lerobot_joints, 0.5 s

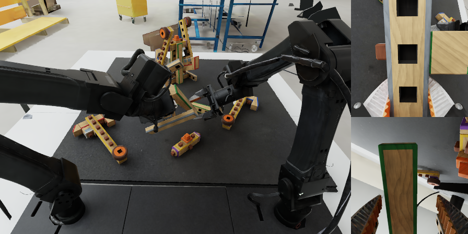R joints 18 107 61 -24 -57 87, 331 -56 135, 1 87 -50, -88 -23 -41, 63. L joints -57 65 41 -16 -25 -58, 235 36 212, 71 -38 -60, -3 -86 50, 31. Camera -218 11 557, 77 0 -64, 1 -100 1
{"right_j1.pos": 18.0, "right_j2.pos": 106.8, "right_j3.pos": 61.4, "right_j4.pos": -23.5, "right_j5.pos": -57.1, "right_j6.pos": 86.9, "right_grip.pos": 70, "left_j1.pos": -57.3, "left_j2.pos": 65.5, "left_j3.pos": 41.2, "left_j4.pos": -16.0, "left_j5.pos": -24.8, "left_j6.pos": -58.1, "left_grip.pos": 35}

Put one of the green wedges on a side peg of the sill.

{"right_j1.pos": 18.7, "right_j2.pos": 108.3, "right_j3.pos": 61.0, "right_j4.pos": -18.3, "right_j5.pos": -56.4, "right_j6.pos": 89.7, "right_grip.pos": 70, "left_j1.pos": -57.3, "left_j2.pos": 65.5, "left_j3.pos": 41.2, "left_j4.pos": -16.0, "left_j5.pos": -24.8, "left_j6.pos": -58.1, "left_grip.pos": 21}
